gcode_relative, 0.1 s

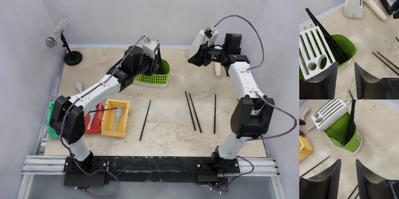R 454 -190 254, 53 76 -38, 69 -64 -34, 28. L 422 -11 250, 71 -59 -37, -62 -78 7, 28. Camera -152 11 975, 47 0 -88, 1 -100 0

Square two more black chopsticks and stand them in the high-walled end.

T1 G91 G1 X-4.8 Y-11.8 Z-6.8 A-2.1 B1.5 C-0.7 S28.8
T2 G91 G1 X-7.5 Y1.8 Z-2.9 A0.8 B1.9 C0.8 S28.4
